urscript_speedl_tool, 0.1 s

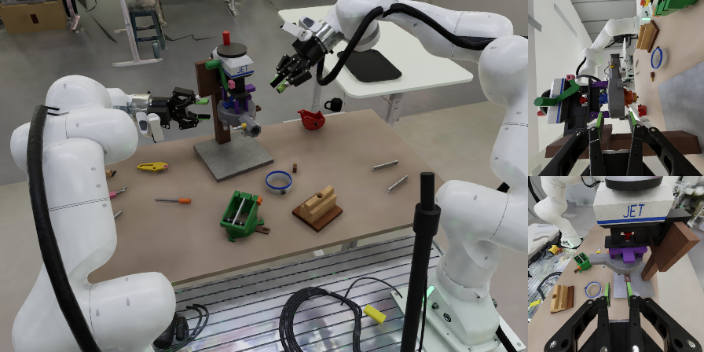R 41 561 1046, -71 58 -40, -48 1 88, 35. L -176 623 1013, 100 -1 -4, 1 100 1, 53. Camera 834, 0 66 75, 100 0 0

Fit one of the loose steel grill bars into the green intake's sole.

speedl(in_tool([-0.128, -0.078, -0.042, -0.05, -0.21, 0.05]), a=5) # right
rq_move(151) # right
speedl(in_tool([0.003, 0.000, 0.003, 0.00, 0.00, 0.00]), a=5) # left
rq_move(101) # left
